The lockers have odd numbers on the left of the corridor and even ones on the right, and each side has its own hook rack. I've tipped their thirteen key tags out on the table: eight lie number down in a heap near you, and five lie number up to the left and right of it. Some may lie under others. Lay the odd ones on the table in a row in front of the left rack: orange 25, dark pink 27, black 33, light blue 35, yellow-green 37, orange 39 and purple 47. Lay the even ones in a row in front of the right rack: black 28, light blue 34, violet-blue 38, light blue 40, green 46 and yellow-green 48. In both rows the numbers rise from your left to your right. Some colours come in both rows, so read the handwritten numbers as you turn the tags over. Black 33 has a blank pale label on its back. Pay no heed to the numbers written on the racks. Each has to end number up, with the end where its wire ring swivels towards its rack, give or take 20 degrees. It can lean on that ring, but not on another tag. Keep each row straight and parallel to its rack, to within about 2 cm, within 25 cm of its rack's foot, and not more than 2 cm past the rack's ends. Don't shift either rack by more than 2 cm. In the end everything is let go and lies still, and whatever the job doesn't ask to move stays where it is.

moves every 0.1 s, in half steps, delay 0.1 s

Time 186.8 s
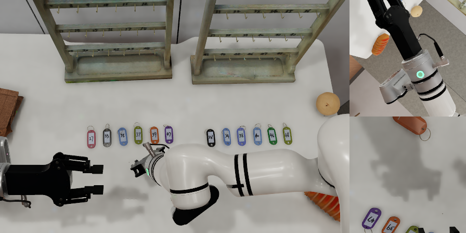C569 R486697293477592531419500441035e554600270 L471639271599510502505430571035e391615218

R541500454496468481500
R536498460496466481500
R532500465496466481500
R528502467496466483500e504500500
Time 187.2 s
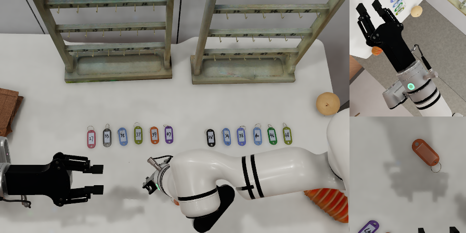C569 R493698284482595524436507424035e556596271 L471639271599510502505430571035e391615218

R527502473496466483500e506506499
R527506471492468485500
R521506472492468485500
R520504480494468485500
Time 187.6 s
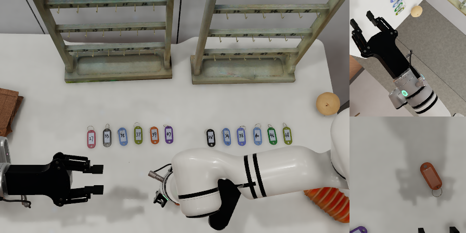C569 R497698278488598515459509409035e556596271 L471639271599510502505430571035e391615218

R518506480493466487500e494504499
R516506484493470489500e498512498
R509506487495482493500
R507506489495484493500
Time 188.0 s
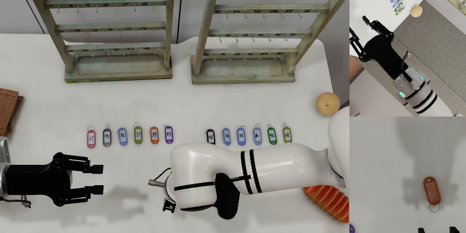C569 R501699274493599509481508402035e555595271 L471639271599510502505430571035e391615218

R509508489493478491500
R509506491493478491500
R509508491493476491500e492516495
R507512491491470491500e490520495
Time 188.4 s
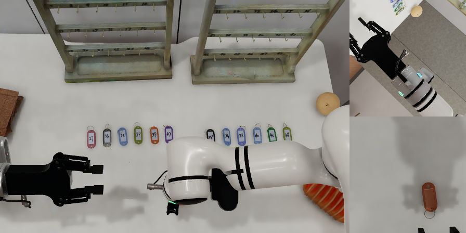C569 R502700272497600504497504400035e553596271 L471639271599510502505430571035e391615218

R505512490492480495500
R500506496496494498500
R500502498
hold
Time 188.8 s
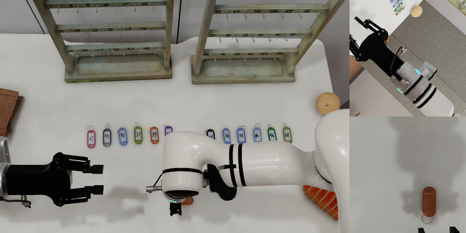C569 R503702271500600500508500400035e552598271 L471639271599510502505430571035e391615218

hold
hold
R510518499
R522534502500502500500
R526548501
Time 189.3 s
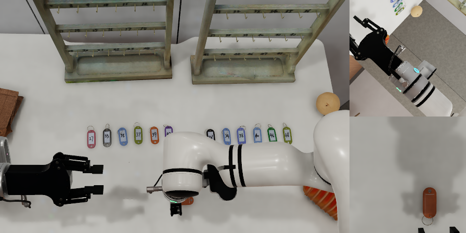C569 R504704272500600500509500400035e552599270 L471639271599510502505430571035e391615218

R518550500500504500500
R508542497e510542483
R502532496e508540483
R503524494
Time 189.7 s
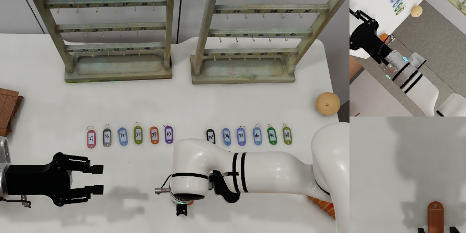C569 R507712272500600501507501400035e554605268 L471639271599510502505430571035e391615218

R502520496
R500514500
R500510498
R500506500
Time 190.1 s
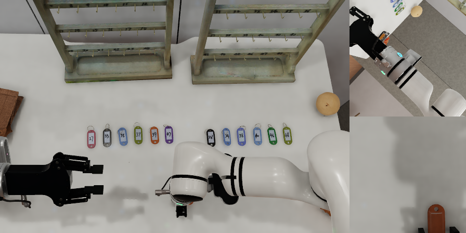C569 R507715272500600500506500400035e554609266 L471639271599510502505430571035e391615218

R502504500e507516493
R502504500500500500495e507516491
R502504496498502500495
R500504498498500500491
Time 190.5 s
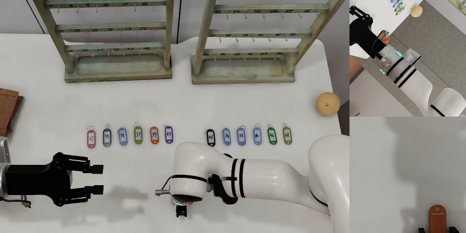C569 R507716272500600500506500400033e555611265 L471639271599510502505430571035e391615218

R500504498500500500491
R500504496500500500491
R501504494500500500491
R500500496498500500491
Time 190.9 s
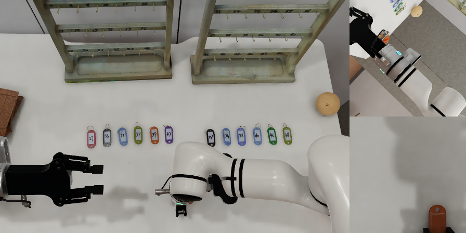C569 R507716272500600501506501400022e554611265 L471639271599510502505430571035e391615218

R502496496498500500493
R502480498500500500495
R500464502502500500495
R499442506502500500506
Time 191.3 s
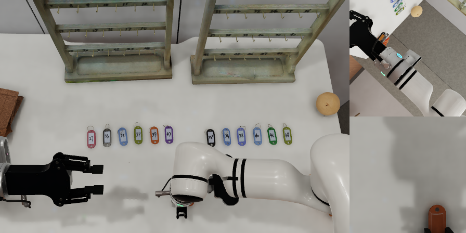C569 R507714271500600500507500400020e555609266 L471639271599510502505430571035e391615218

R501430506
R503454508
R503484508
R502498504
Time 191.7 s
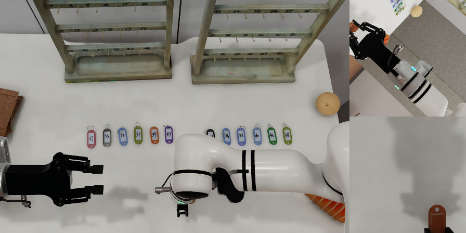C569 R507704271500600500507500400020e557604268 L471639271599510502505430571035e391615218

R500498504
R500498504
R502498504
hold
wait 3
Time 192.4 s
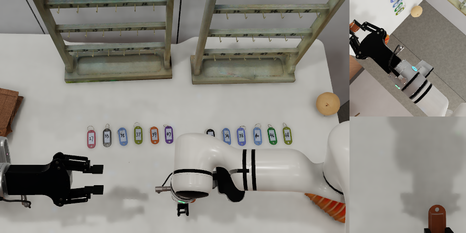C569 R507704272500600500507500400020e558604268 L471639271599510502505430571035e391616218

R498490500499510510500 L506504505486498499500
R498482500498520520500 L511508509472496497500
R500474504497526524500 L513512511464494496500
R502468504497526524500 L509512511464494494500
R500466504495526526500 L507512511464494494500
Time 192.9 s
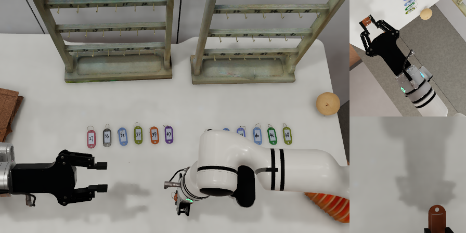C569 R506700271487599500493499400020e568604267 L473641273600509504502445584035e392616219

R500466504493526525500 L507512511462494494500
R500468504491528525500 L507512509462494494500
R498468504491526525500 L507512509462494494500
R498468502491526525500 L507510509462496494500
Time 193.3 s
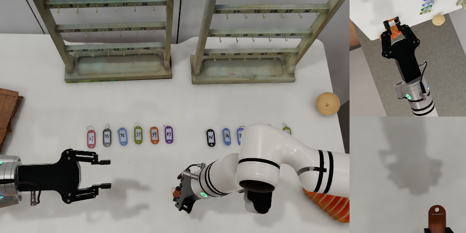C569 R505693272469595499476491403020e582604262 L474644275600506506496471596035e393617220

R496466502489526525500 L507510509464496494500
R498468504487526527500 L507508509464496494500
R497468506487524527500 L509508509462494494500
R498468504485524525500 L509506509463494492500
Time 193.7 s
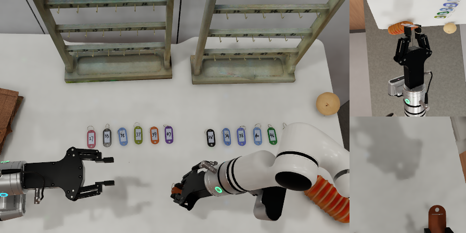C569 R504686273452587499462478410021e592605254 L475646276600504508492498600035e394617222

R496466504485524525500 L511506507463496492500
R495468506483522526500 L512506505463496492500
R495468506481522526500 L511504507465496492500
R495468508481522524500 L510504505465496492500
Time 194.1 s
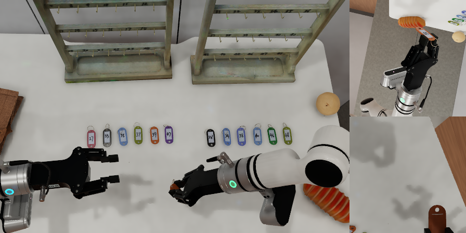C569 R502678273436577498455461420021e599607246 L477647278599502511489526596036e394618222

R495468506481520524500 L512502505465498492500
R495468508479520526500 L512500505463498492500
R495470506477520526500 L512500505463498492500
R492468503477518526500 L512502503465498492500
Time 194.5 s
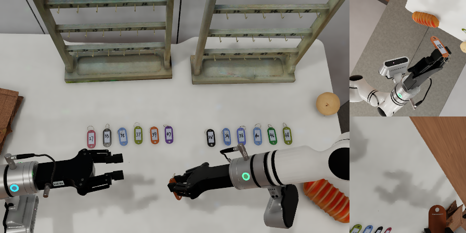C569 R501671275423564499453442433021e602610239 L478648279599500513489552585036e395618223

R492468503477516526500 L512500503465498490500
R492466503475514526500 L510500505463496490500
R492468503475514526500 L510500505463498490500
R491466505475514526500 L510500501465498490500
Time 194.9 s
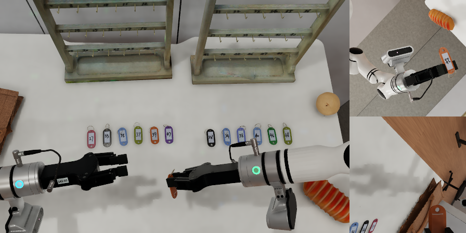C569 R500664276413549498459425449021e602615234 L480648280599497516491574567036e396619223

R491466505475512526500 L510500501463498490500
R491466505475510526500 L510498501463498490500
R491466505475510528500 L510500501465500490500
R491466505473508527500 L508498501465500490500
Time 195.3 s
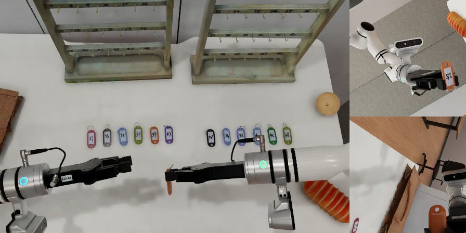C569 R498657277405532498470411467021e600619232 L482648280598495518496590544036e396619223

R494468503475506524500 L508498503467500490500e511510495
R494480503484504514500 L506498503479500494500e511512493
R496482504487502513500 L504498500485498494500
R496482502486502515500 L502500500483498494500
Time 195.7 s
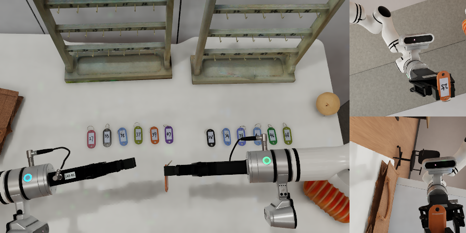C569 R497652277402519498482403481021e597623231 L483648280598493520501597525036e397620223

R496482504487502513500e484518496 L504500500483500494500
R496484502489502513500 L504500500485500494500
R496490502493502507500 L504498500490500495500
R496490500487502513500 L504498500483500494500
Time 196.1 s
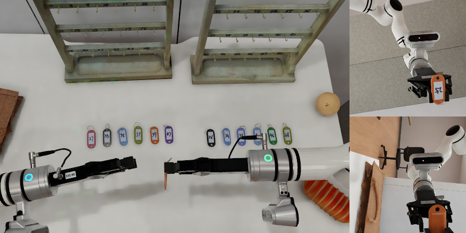C569 R497649278401510498490401489021e594625231 L484648281597492521505599514036e398621222

R496486502480502520500 L506498501473500491500
R496490502484500516500 L506498501479500492500
R496494502493500507500 L504500500492500497500
R498496502
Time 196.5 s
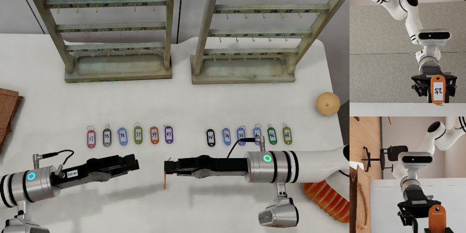C569 R496647278400501498499400500021e591628231 L484648281597491522509600500036e398621222

hold
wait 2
L518496478500502502500
L532494459500502504500
L526498463
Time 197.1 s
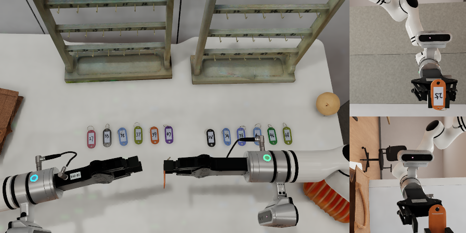C569 R496646278400500499500400500021e591628231 L487647278597492522509600500036e397621220

L523500476498500504500
L524500480497500506500
L526496479500502504500
L520498484
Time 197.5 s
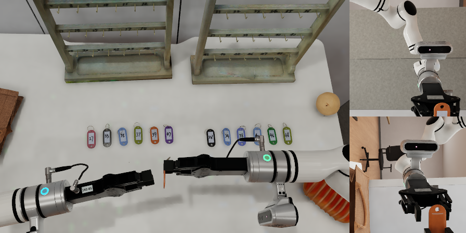C569 R496646278400500499500400500021e591628231 L492646273598495521506600499036e395620215

L513500489500500502500
L513502495
L514500499
L514500501
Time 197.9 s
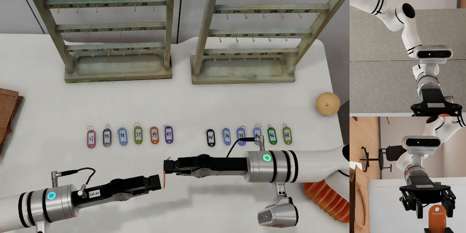C569 R496646278400500499500400500021e591628231 L495646272598496521504600499036e395620214

L516498502
L516498502
L510498501500502500495
L506500501500502500495
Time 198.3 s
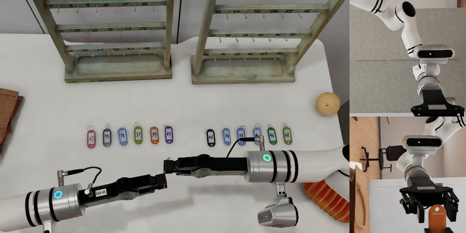C569 R496646278400500499500400500021e591628231 L498646272598496521504600499035e396621215

L504500500500500500491
L502500498500500500491
L502500498500500500491
L500502500500500500491
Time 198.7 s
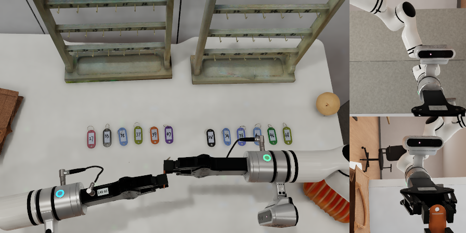C569 R496646278400500499500400500021e591628231 L498646272598496521504600499024e396621215

L500500500500500500491
L500500500500500500493
L500500500500500500495
R500500500500500500516 L500500500500500500495
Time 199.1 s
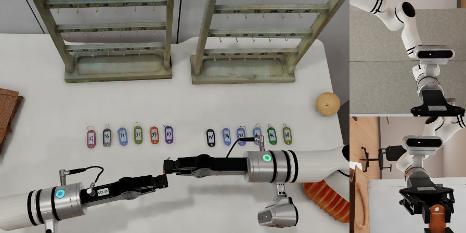C569 R496646278400500499500400500021e591628231 L498646272598496521504600499021e396621215

R502500500500500500516 L500500500500500500506
R522504502501500494512 L480506502502500504500
R544506507503502490500 L459514504501498510500
R559514516504504482500 L444528514500494518500
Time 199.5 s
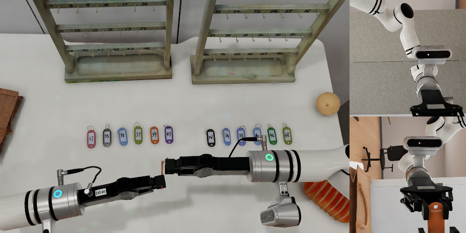C569 R499647279400502499498400500035e592626231 L496647272598498521502600499021e395620215

R562522525504504478500 L443536522502494522500
R565526531506506477500 L441542528503494524500
R544518521504504482500 L460528520502496516500
R536520522504504482500 L463530522500494516500
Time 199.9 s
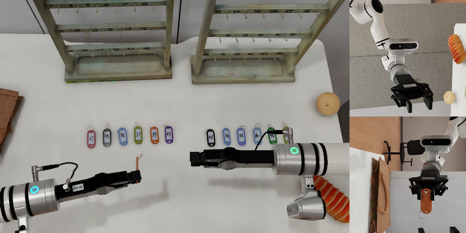C569 R510651283401515503484401497036e598621232 L485654276596512525488599500021e390614215

R535526528504502478500e509484509 L457538528502494522500
R543530535504504476500 L448546533501494526500
R528518523504502484500 L465528523502498516500
R528520523504504482500 L467530525502498518500
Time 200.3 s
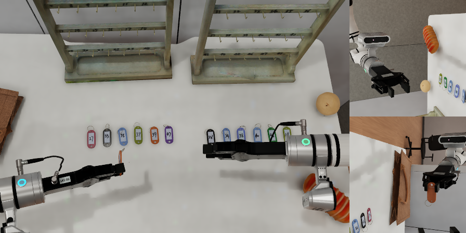C569 R517656288404529505471404496036e601617233 L476661281593525528474597500021e387610216

R531526529504504476500 L461540530501496524500
R535528532505504474500 L454546533501494526500
R531526533507504473500 L456546532501496528500
R531528533507504471500 L454548535501496530500
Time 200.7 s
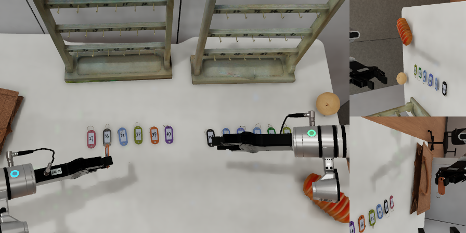C569 R523661294410543510456410495036e603613235 L468670286586540531459591499021e385606219

R525522527505502474500 L463536530503498526500
R528522525505502472500 L465538528501498528500
R529524529508502467500 L460544532501496532500
R522516522507502475500 L471530525503498524500
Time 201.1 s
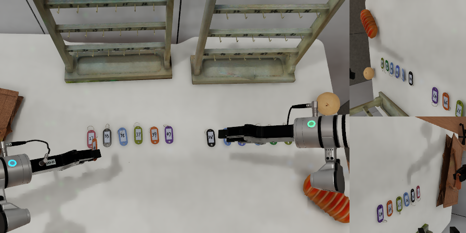C569 R529666300421559513439421494036e605607238 L460679293575556534441581497021e383601224

R520514522505502474500 L471530523501500526500
R526522523506502466500 L463542528498498534500
R527518529508502461500 L460544536502498540500
R525516527508502461500e495464530 L465542530502500540500
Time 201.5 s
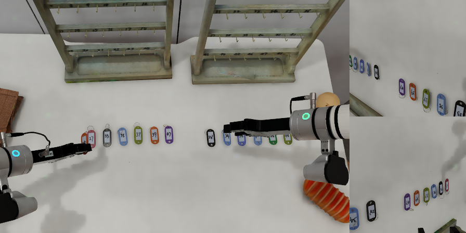C569 R533671304436575517424436494036e606601241 L452687298560572535425566494021e384593234

R524514525508500461500e488466535 L469538529500502542500
R520514520506500460500 L469536529500504542500
R520510520506498460500 L471532529500506542500e563468573
R518506520506498460500 L473532525500508542500
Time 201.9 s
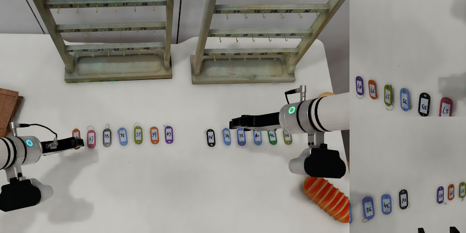C569 R539675308459589521409459495036e603593248 L445695303538586534410544490021e394581252

R516506516504500460500 L471534527499506548500e548522537
R512504515504498460500 L472532535499506550500
R509504513502498460500 L483526528497504544500
R509504511502498460500 L486528517494502540500e569542531
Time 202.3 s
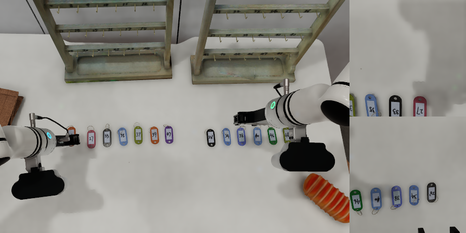C569 R543677311486596523401487496036e595587258 L440702307511595530401514491021e404585259

R501502508502496478500 L493534509496502524500e537552508
R496498504501496494500 L501538506
L496538500
L500534500
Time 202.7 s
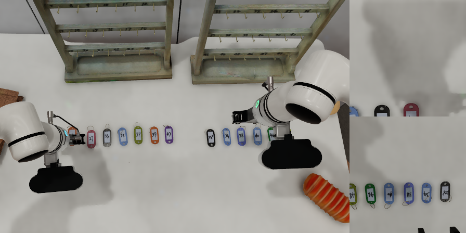C569 R543677312498597524400499495036e588586263 L439709309498596528400500492021e412593262

L500526500e494542481
L500518500e490540477
L498510498
L498506500
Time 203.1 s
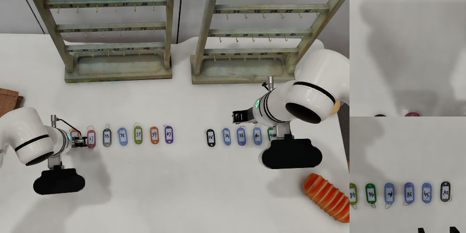C569 R543677312498597524400500495036e588586263 L439714309498596528400500492021e412600259

L498504500500500500514
L500502500500500500510e494520485
L502500500502500500506e492522485
hold
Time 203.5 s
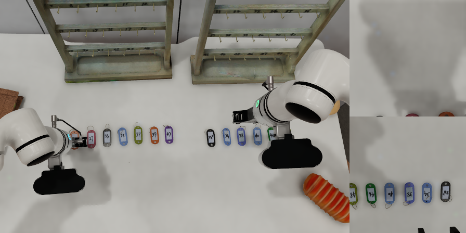C569 R543677312499597524400500495036e588586263 L439714309498596529400500493031e411601258

L500496498
L502488504
L500470504
L500454502
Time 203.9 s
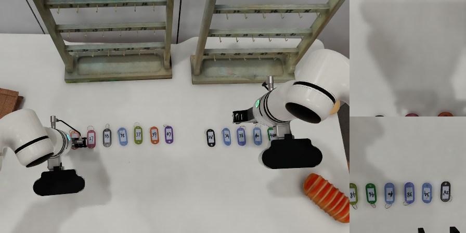C569 R543677312499597524400500495036e588586263 L439713309498596528400500492031e410601258

L504438504
L510428505
L507448507500502500500
L519452508
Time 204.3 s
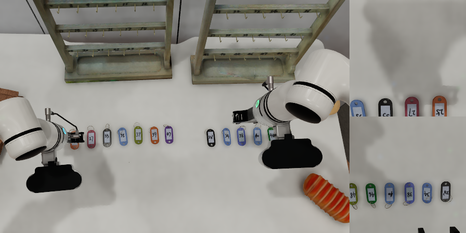C569 R544677312499597524400500495036e588586263 L439702309498596528400500492031e407594259

L532444505498500500500e505482509
L543432511
L525454511
L529460511
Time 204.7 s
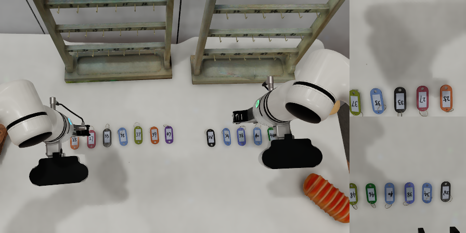C569 R544677312499597524400500495036e588586263 L445691309498597526400500492031e408589261

L533460508500500500500
L541458510
L531466509
L525472507500500500500
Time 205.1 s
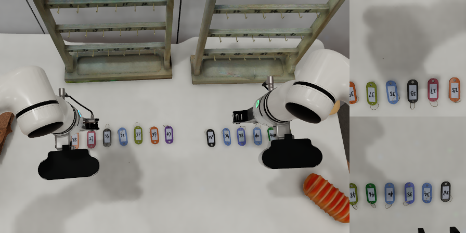C569 R544677312499597524400500495036e588586263 L451684310498597526400500492031e412585264

L519476506
L513480507
L511484507
L510484505500500500500
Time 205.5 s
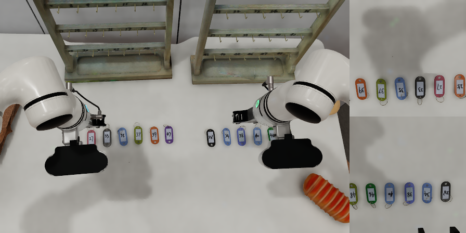C569 R544677312499597524400500495036e588586263 L455681310498597525400500492031e414583265

L510484505
L509484507
L509486507
L506490505
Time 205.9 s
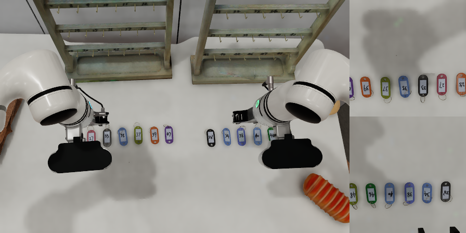C569 R544677312499597524400500495036e588586263 L457678311498597524400500492031e416582266

L502494504
L500496504
L500496504
L500496504
L500498504
